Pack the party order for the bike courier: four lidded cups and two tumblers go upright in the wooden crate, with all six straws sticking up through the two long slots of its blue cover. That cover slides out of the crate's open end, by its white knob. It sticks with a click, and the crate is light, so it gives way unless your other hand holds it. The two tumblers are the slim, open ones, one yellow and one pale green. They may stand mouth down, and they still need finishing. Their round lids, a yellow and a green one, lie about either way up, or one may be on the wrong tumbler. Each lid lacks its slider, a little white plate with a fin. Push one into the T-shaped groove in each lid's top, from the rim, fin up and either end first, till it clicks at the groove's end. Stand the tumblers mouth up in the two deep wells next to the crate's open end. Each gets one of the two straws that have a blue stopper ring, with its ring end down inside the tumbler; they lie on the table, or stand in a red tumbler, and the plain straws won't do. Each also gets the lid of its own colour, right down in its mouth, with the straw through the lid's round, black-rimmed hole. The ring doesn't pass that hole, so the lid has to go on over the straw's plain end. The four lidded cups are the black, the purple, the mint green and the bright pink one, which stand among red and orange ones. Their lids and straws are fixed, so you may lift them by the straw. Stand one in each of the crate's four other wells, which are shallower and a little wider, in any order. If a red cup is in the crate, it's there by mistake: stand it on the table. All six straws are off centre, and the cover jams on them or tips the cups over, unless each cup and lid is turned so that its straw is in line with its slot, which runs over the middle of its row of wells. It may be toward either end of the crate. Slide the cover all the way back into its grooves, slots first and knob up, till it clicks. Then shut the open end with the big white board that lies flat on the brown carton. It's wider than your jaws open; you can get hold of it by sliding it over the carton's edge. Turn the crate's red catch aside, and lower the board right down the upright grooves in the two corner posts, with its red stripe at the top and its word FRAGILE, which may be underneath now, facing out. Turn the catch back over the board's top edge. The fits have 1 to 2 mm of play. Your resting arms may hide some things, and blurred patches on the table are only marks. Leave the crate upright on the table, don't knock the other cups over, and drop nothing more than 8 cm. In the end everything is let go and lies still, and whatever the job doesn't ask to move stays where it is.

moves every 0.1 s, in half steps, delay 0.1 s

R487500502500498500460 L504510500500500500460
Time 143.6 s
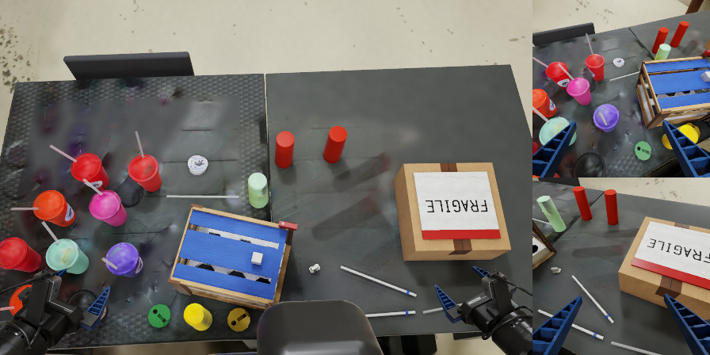C568 R606772296467560573591501541101e595742192 L403742290531558576593496464101e406733189

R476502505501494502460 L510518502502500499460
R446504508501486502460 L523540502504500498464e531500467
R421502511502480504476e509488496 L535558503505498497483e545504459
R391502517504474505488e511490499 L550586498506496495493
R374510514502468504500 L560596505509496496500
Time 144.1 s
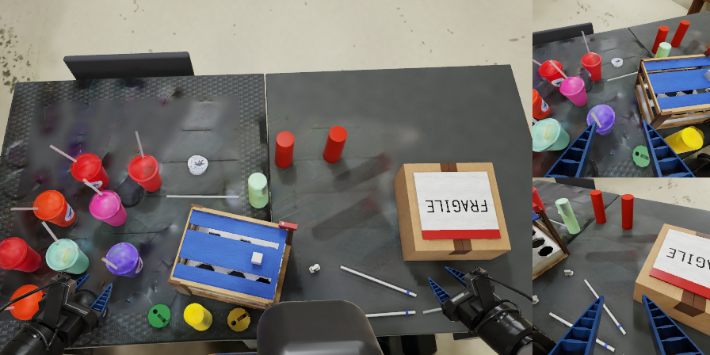C568 R596772298460558570587502549047e596742192 L407749290531555577594496465053e411735184

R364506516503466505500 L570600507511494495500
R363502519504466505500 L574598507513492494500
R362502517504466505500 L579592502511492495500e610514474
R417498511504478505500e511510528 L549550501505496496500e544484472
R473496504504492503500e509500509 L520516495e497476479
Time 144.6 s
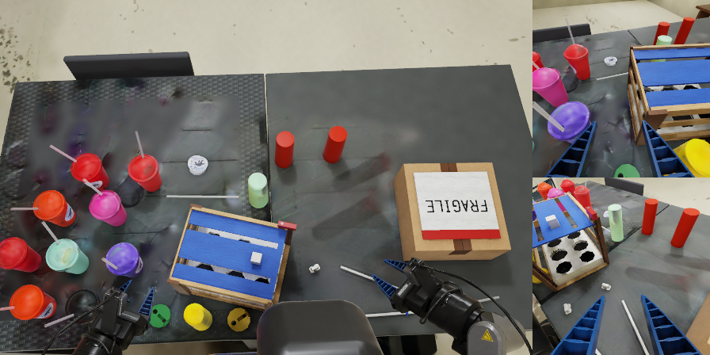C568 R561774302438555556569503573044e597746199 L424775292527546585596497471052e440746179

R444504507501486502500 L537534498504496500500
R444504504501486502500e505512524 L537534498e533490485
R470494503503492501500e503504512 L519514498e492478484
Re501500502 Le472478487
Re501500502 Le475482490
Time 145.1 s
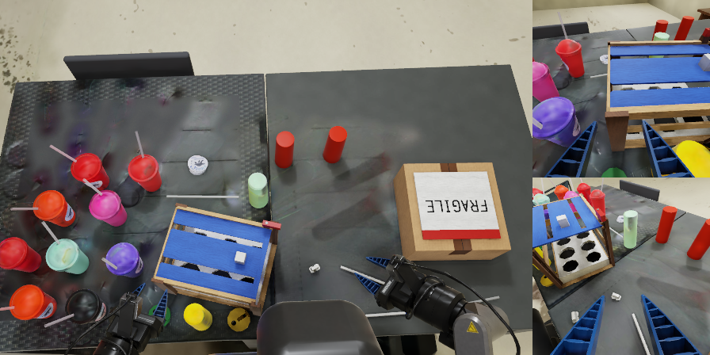C568 R553774303433553552563503578044e599747203 L430780292526544586596497473052e443742175

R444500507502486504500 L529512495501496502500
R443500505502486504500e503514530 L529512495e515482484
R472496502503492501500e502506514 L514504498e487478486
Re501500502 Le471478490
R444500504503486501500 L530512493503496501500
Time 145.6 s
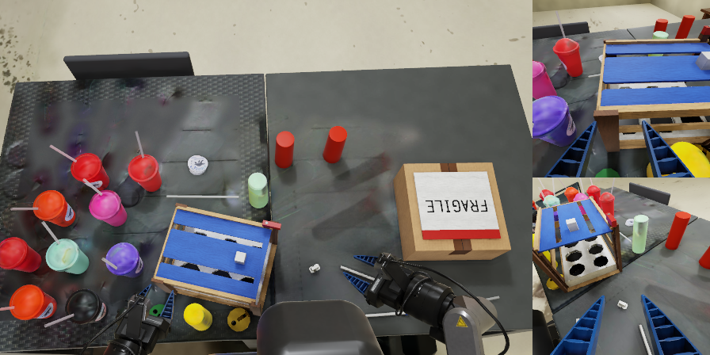C568 R546774304430552548558503581044e599749206 L433782291524544587597498474052e441738172

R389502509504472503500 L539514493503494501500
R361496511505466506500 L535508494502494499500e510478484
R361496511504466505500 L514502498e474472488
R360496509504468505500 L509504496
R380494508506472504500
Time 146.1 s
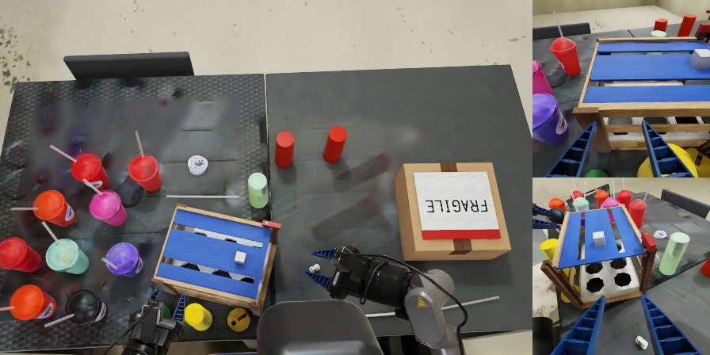C568 R522775306420550534540502592044e596756222 L439784290520542588598500478052e443733168

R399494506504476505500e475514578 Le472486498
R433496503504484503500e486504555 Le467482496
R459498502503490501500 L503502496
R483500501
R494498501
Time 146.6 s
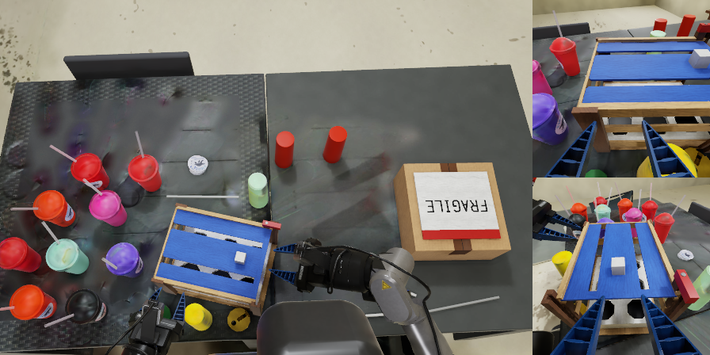C568 R499774307414547520523500597044e590760238 L439784290520542588597500478052e438731168

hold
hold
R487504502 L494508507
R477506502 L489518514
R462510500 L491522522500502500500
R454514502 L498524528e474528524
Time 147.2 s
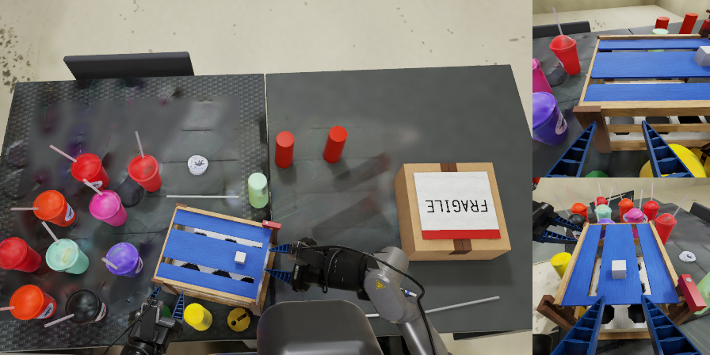C568 R496775307414547520523499597044e588761239 L438786292520543588597500478052e437733170

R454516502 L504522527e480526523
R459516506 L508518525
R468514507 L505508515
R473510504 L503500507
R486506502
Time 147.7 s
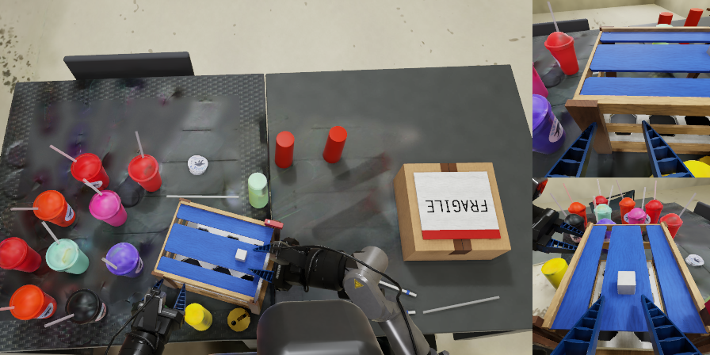C568 R487779308414547520523500597044e581763241 L438791296521543588597500477052e434738174

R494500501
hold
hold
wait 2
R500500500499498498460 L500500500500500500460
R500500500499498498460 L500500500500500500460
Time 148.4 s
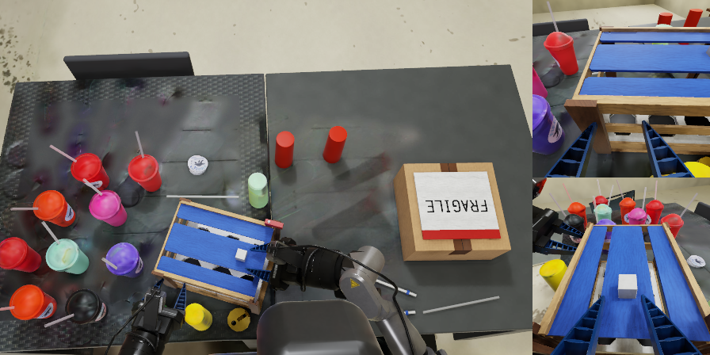C568 R485780309414547520523500597044e580763242 L438791297521543588597500477052e434739174

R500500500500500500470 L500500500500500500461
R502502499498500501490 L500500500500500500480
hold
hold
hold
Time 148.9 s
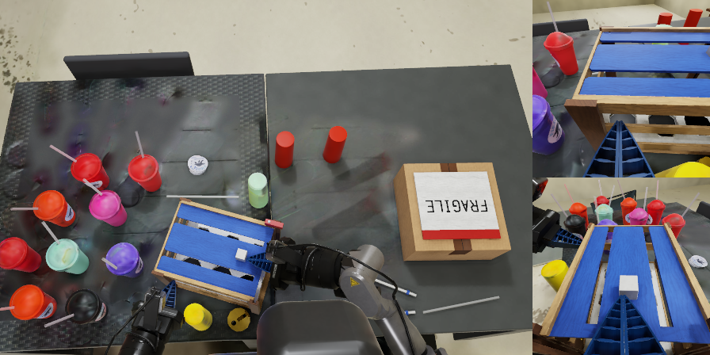C568 R485780308414547519522501598000e580763242 L438791297521543588597500477000e434739174

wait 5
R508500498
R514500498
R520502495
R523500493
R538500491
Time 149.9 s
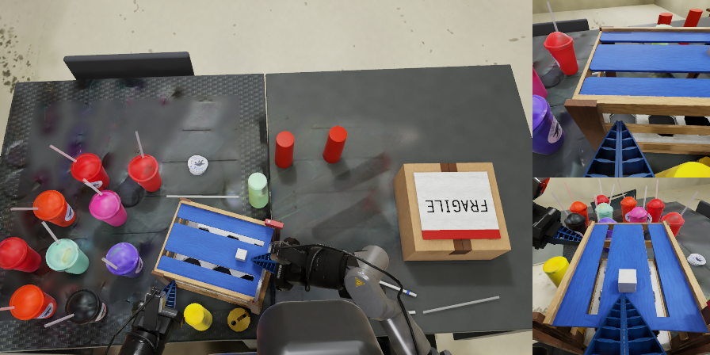C568 R488780308414547519522501598000e583762241 L438791297521543588597500477000e434738174

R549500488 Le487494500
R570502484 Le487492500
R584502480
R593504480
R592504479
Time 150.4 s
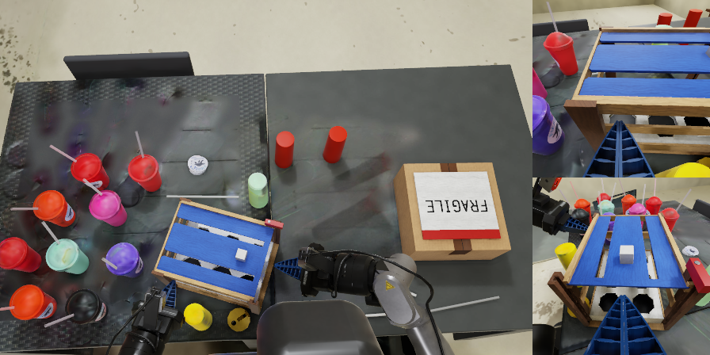C568 R502779305413546519521500598000e592759234 L438791297521542588597500477000e432738174

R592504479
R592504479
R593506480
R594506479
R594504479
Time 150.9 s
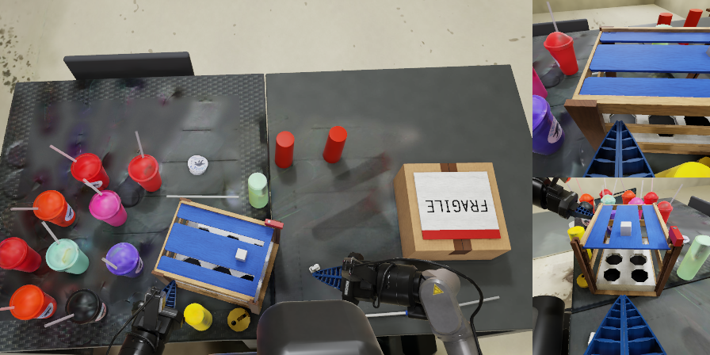C568 R527779298413546518521500598000e604751222 L438791297521543588597500477000e432738174

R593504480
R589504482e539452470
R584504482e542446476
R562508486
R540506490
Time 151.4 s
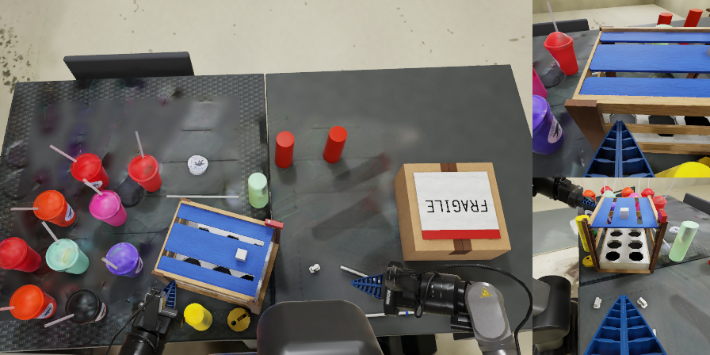C568 R547779294413546519521500598000e611741215 L438791297521543588597500477000e432738174

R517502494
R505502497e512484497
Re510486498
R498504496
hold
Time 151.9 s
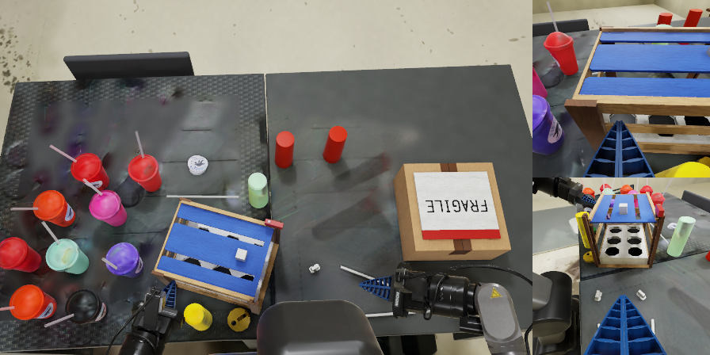C568 R553779293414547519522500598000e614738214 L438791297521543588597500477000e432738174

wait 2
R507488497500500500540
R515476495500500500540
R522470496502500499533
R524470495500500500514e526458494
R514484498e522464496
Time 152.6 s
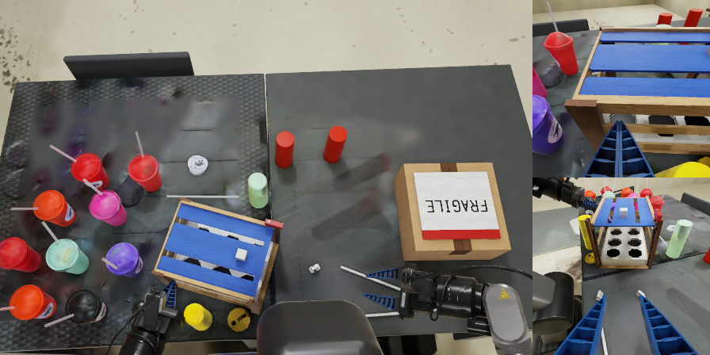C568 R555775292413546519522500598041e615736213 L438791297521543588597500477000e432738174

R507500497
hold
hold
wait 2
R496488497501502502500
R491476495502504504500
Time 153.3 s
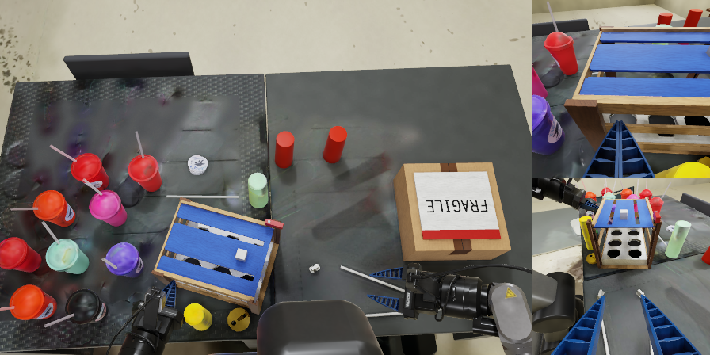C568 R556773292414547519522501598043e617731212 L438791297521543588597500477000e432738174

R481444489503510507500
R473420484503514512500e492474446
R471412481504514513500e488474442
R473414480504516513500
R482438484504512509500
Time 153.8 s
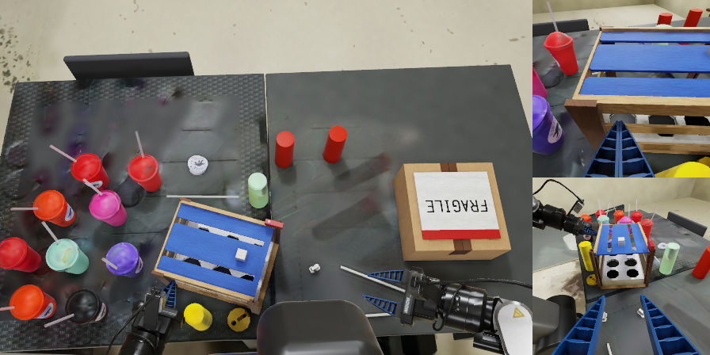C568 R550756289412538529532500595043e616727204 L438791297521543588597500477000e432738174

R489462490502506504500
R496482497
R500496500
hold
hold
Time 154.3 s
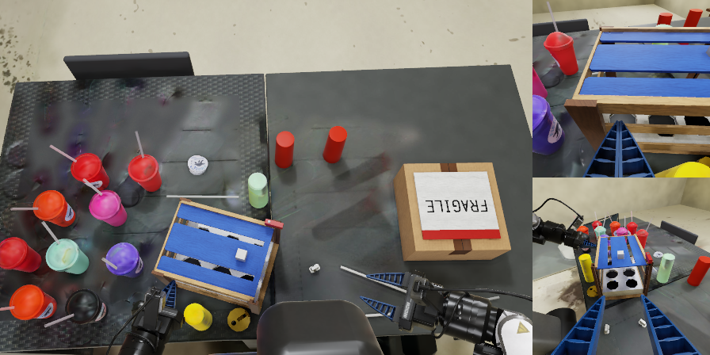C568 R548749287412535533535500594043e614726198 L438791297521543588597500477000e432738174

R489506505 L498496490500500500516
R480512509 L496494482500500500516
R451524519501496502500 L490488465500500500512
R429536527502494504500 L485482454
R401544534502492504500 L477486466498502501500
R386550539501492502500 L474488483
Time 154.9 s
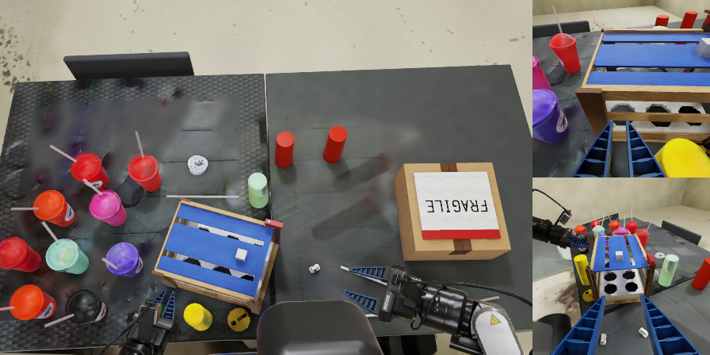C568 R538756292412534533535500594043e615731206 L436788290522542588597500476015e430730170

R378548536501490502500 L468494513498506501500
R378546536501490502500 L465500534500506500500
R374544538502492499500 L473498537504506503500
R372542539502494499500e431580593 L483500526
R387532532500494500500e423572572 L491500513
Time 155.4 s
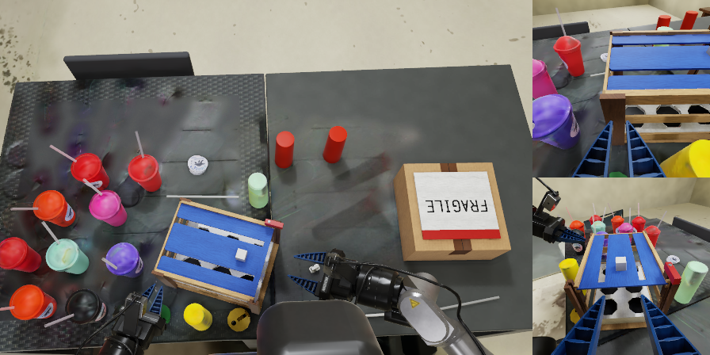C568 R508770303411536529531500595043e611744229 L430787294525542587596500472015e424731173

R401524529 L496500506
R434516520502496499500
R456510510
R480504505
R492500502
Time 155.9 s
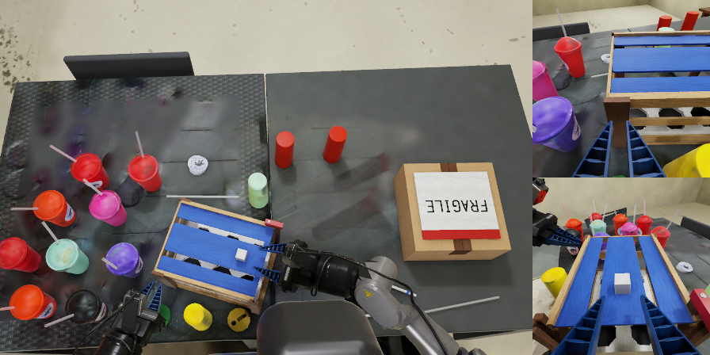C568 R490776309411536527528499596043e597755241 L429787295525542587596500472015e422732174

hold
hold
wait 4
R492502502 L500500500500500500537
R485506505 L500500500500500500537
R473510508 L500500500500500500523
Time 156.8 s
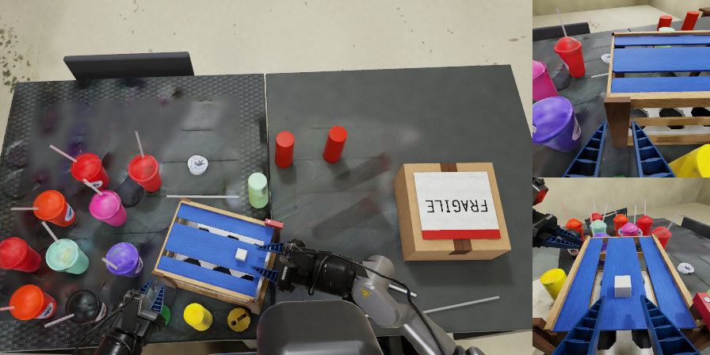C568 R489776309411536526528500596043e595756242 L429787295525542587596500472037e422732174

R466514512 L500500500500500500506
R463512511 L502508508
R466512512 L504516518
R473508508 L508522527
R478506506 L510524531
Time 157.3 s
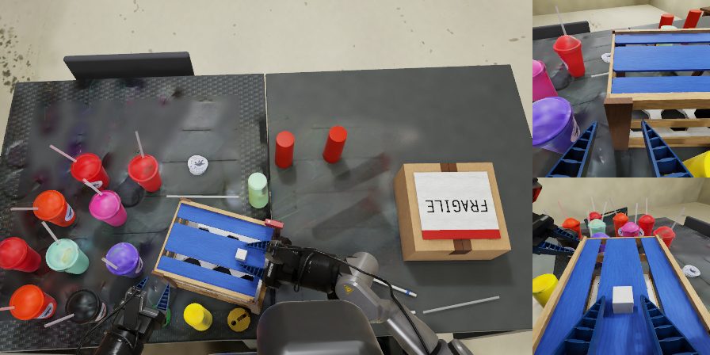C568 R481780311411536526528500596043e589759245 L429789298525542587596500473051e421734176

R488502503 L511520528
R496500502 L509516523
L504510513
L502502504
hold
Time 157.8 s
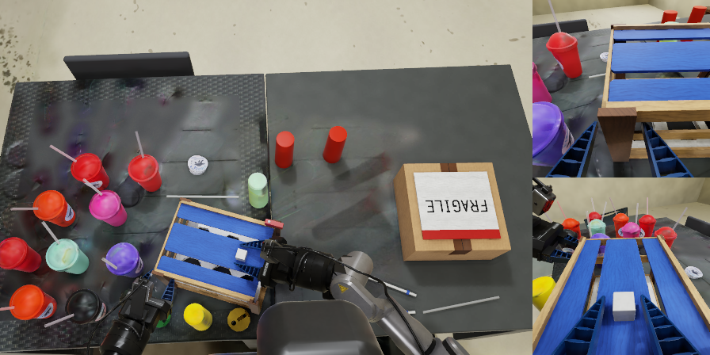C568 R479780312410536526528500596043e587760246 L431793303525542587596500472051e419738181

hold
R501500502500500500460 L500500500499502498460
R501500502500500500460 L500500500499502498460
R500500500500500500471 L498500501500500500462
R500500500500500500477 L500500500500500500470
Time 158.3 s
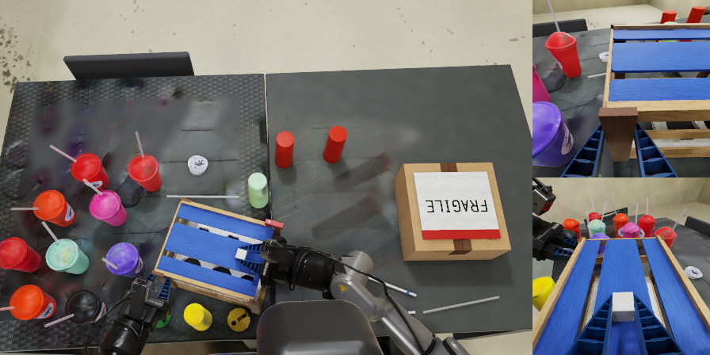C568 R479780312410536526528500596024e587760246 L431793303526542587596499472031e418738181

R500500500500500500477 L500500500500500500470
R500500500500500500477 L500500500500500500469
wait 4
R508500498
R516500497
R522500494
R526500494
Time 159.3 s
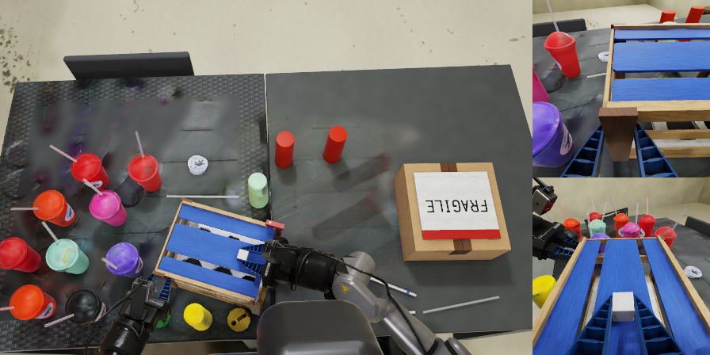C568 R480780311410536526528500596024e589759245 L431793303527542587596499471031e418738181

R542502491 L494500501
R554502488 L494500501
R573502481 L494500501
R586502477
R593504476
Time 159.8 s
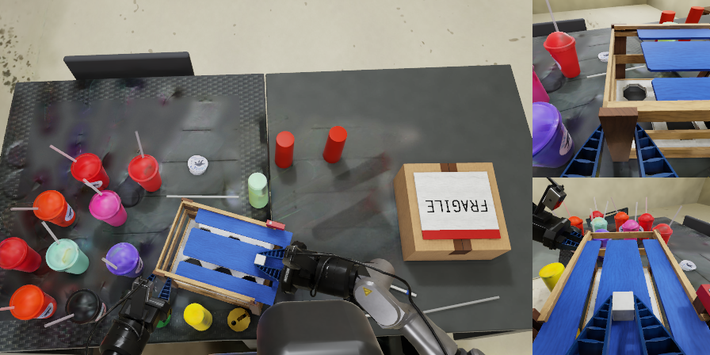C568 R493780308410535526527500596024e598755239 L431793303526542587596499471031e418738181

R593502476
R593502476e537468438
R592504474e527470436
R592502474
R594502473
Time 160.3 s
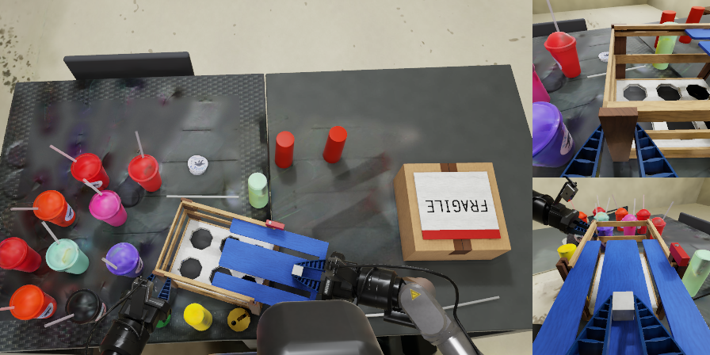C568 R515780301410535526527499596024e609746226 L431793303526542587596499472031e418738181

R594504473
R593504476
R588504476
R585504477
R561504484
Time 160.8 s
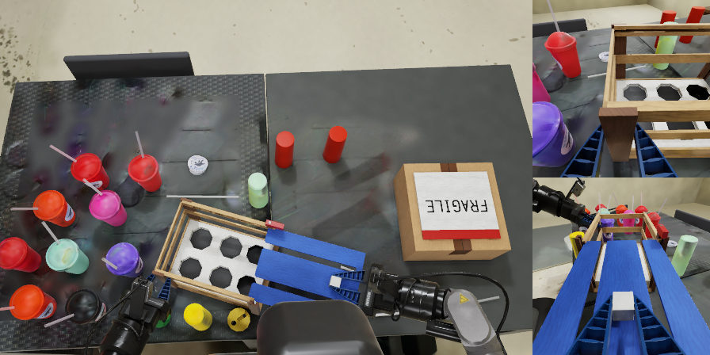C568 R538780295410535526527499596024e613738214 L431793303526542587596499472031e418738181

R540502490
R518498496
R508500498
hold
hold
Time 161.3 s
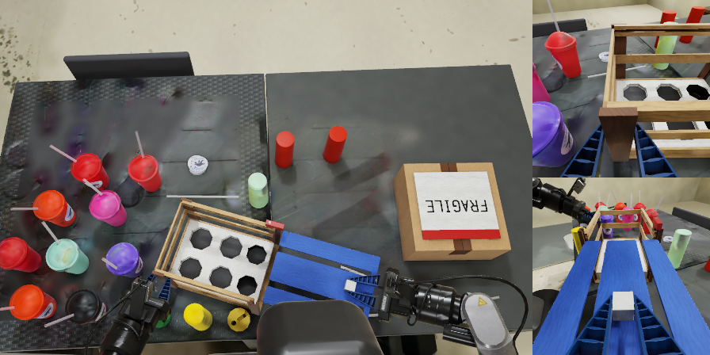C568 R545780293410536526528500596024e614736211 L431793303526542587596499472031e418738181

R511498504500502500490 L500500500500500500519
R520498510500506500490 L500500500500500500519
R544498523500514500490 L500500500500500500517
R563498534500522500490
R587498547500530500490 L502492490
R604496555500536500490 L497486479
